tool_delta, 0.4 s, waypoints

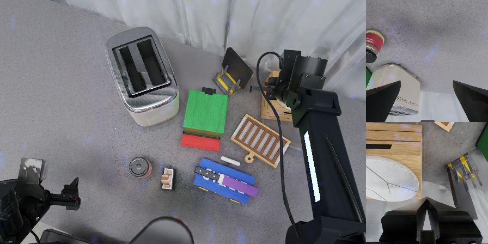R 265 649 280, 3 85 53, -100 -1 8, 0. L -300 606 16, 5 82 57, -100 0 9, 83. Camera 797, 0 97 26, 100 0 0

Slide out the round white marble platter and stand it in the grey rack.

R513495513505506506500 L501498501501501500501
